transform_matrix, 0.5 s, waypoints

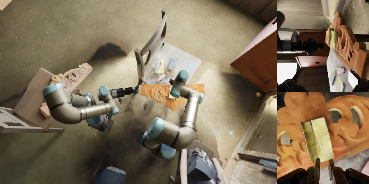R 515 -196 101, 0 0 -100, 6 100 0, 19. L 353 91 138, 57 -81 -14, -8 11 -99, 87. Camera 43 -49 1529, 21 9 -97, 38 -92 0
right matrix: -0.998 0.060 0.001 0.515 0.060 0.998 0.000 -0.196 -0.001 0.000 -1.000 0.101; gripper: 0.019
left matrix: -0.819 -0.082 0.568 0.353 -0.574 0.111 -0.811 0.091 0.003 -0.990 -0.138 0.138; gripper: 0.087

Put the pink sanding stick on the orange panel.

right matrix: -0.857 0.515 -0.002 0.597 0.515 0.857 -0.001 -0.066 0.001 -0.001 -1.000 0.063; gripper: 0.018
left matrix: -0.819 -0.081 0.568 0.353 -0.574 0.111 -0.811 0.091 0.003 -0.991 -0.137 0.138; gripper: 0.088
